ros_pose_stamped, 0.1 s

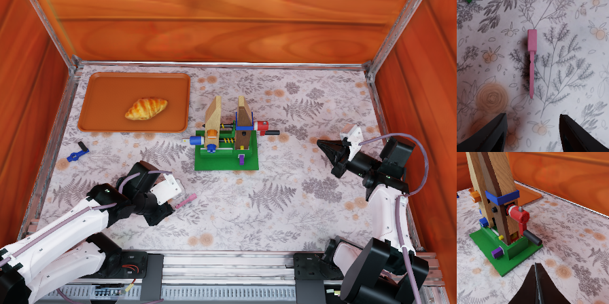R 288 -265 212, 65 73 -24, 75 -67 -1, 0. L 157 155 68, 24 -41 -88, -83 -55 3, 40. Camera -146 5 957, 48 -2 -88, 0 -100 3
right_pose: {position: {x: 0.2876, y: -0.2650, z: 0.2117}, orientation: {x: -0.718, y: -0.319, z: -0.563, w: 0.256}}
right_gripper: {position: 0.0000}
left_pose: {position: {x: 0.1574, y: 0.1549, z: 0.0683}, orientation: {x: 0.856, y: -0.454, z: 0.209, w: 0.128}}
left_gripper: {position: 0.0396}

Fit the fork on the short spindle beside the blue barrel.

left_pose: {position: {x: 0.1652, y: 0.1492, z: 0.0678}, orientation: {x: 0.852, y: -0.456, z: 0.228, w: 0.122}}
left_gripper: {position: 0.0384}
